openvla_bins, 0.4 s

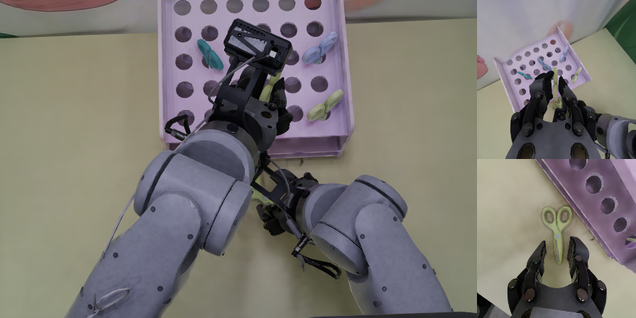R 51 59 1016, -39 -7 92, 62 -76 20, 42. L 42 -94 848, 35 -56 75, 91 41 -12, 8. Camera 1037, 0 -26 -97

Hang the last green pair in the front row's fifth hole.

131 130 133 128 128 128 89 128 129 132 128 128 128 0
